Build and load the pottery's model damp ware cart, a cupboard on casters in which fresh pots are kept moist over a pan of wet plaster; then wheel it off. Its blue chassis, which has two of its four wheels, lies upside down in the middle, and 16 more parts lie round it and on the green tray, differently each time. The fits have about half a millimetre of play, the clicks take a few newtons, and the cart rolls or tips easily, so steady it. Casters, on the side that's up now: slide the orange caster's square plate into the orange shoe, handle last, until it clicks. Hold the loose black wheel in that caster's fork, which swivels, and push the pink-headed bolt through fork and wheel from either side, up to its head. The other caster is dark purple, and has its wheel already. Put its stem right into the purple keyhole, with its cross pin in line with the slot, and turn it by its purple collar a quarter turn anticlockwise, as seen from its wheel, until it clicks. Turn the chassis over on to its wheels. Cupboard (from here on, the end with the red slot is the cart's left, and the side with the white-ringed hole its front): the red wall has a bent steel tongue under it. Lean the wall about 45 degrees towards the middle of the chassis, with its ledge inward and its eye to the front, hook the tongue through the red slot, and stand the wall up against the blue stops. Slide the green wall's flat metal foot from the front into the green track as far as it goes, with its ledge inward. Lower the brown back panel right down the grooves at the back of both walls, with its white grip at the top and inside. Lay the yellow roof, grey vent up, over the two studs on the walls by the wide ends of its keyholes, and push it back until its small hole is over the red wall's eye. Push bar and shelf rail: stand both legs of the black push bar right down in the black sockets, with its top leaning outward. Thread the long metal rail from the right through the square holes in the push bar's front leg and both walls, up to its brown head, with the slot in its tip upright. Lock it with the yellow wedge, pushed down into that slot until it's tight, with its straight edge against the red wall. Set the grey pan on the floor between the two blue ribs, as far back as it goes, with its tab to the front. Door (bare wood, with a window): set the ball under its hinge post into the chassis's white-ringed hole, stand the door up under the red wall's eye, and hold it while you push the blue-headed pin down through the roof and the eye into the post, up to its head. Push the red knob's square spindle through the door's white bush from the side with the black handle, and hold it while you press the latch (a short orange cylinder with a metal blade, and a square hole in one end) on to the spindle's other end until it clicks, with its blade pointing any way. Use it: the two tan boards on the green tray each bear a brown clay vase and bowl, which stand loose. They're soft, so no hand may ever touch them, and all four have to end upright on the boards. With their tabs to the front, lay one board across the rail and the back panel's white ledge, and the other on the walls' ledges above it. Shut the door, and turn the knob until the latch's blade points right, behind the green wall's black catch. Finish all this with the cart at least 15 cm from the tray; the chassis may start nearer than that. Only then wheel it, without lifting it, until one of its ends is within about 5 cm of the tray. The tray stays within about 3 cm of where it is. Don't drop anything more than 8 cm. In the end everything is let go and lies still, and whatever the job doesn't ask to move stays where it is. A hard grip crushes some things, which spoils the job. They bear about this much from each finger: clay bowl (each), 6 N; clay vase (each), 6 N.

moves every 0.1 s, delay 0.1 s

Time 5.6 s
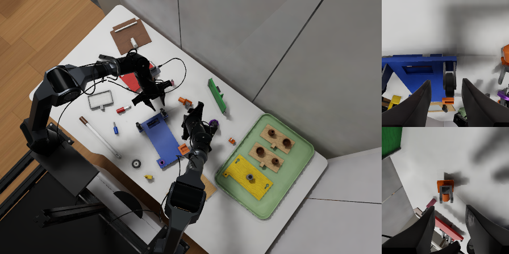C578 R496782327479571568459557429038 L466779331522588458587502550039

R499502507 L503501496
R500500505 L503501496
R500499504 L503501496
R500498503 L503500496
